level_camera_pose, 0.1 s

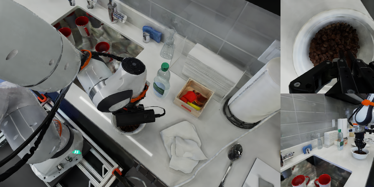R -51 763 265, -11 99 -10, -98 -13 -17, 9. Camera 822, 1 90 45, 100 -1 0
R487691316489599490402487483009

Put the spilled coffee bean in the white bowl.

R488690316490599490402489485019
